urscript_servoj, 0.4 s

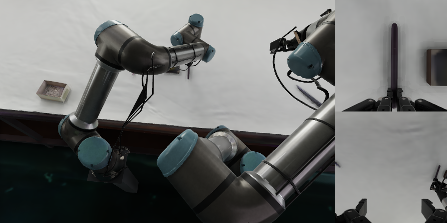R joints 45 -127 109 -96 -70 -41, 378 -364 437, 50 -2 -87, 0 100 -2, 88. L joints 52 -45 73 -119 -90 -38, 668 -54 19, 0 0 -100, 0 100 0, 9. Camera -184 24 954, 47 2 -88, 9 -100 2
servoj([0.7877, -2.2130, 1.9095, -1.6696, -1.2250, -0.7098]) # right
rq_move(0) # right
servoj([0.9024, -0.7833, 1.2772, -2.0708, -1.5727, -0.6652]) # left
rq_move(229) # left

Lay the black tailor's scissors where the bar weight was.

servoj([0.9037, -0.7927, 1.2685, -2.0485, -1.5759, -0.6644]) # left
rq_move(53) # left
